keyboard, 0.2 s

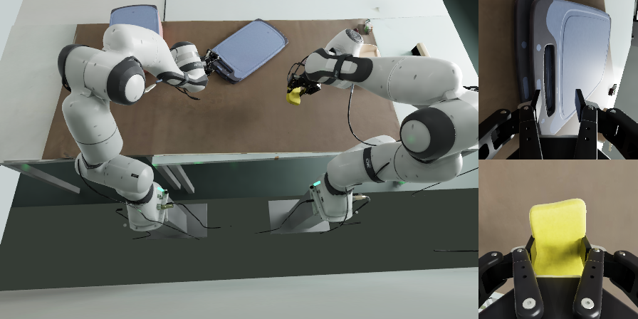R 249 939 675, -37 93 4, 92 37 -11, 51. L -94 981 871, 61 56 57, 41 -83 38, 45. Camera 1041, 1 93 36, 100 -1 0

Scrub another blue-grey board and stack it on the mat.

R> x40 L> a16 r13 s14 z5
